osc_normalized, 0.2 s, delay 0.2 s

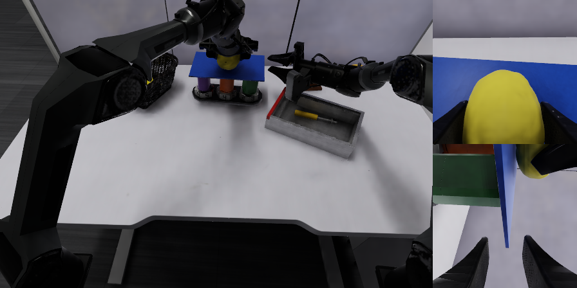R 555 -113 114, 54 83 -14, 7 12 99, 29. L 541 15 149, 64 -2 -77, -4 -100 0, 59. Camera -93 16 536, 63 4 -77, 5 -100 -1

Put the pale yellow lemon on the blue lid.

[0.000, 0.000, 0.000, 0.000, 0.000, 0.000, 0.41, 0.008, -0.015, 0.052, -0.017, -0.014, -0.008, 0.63]
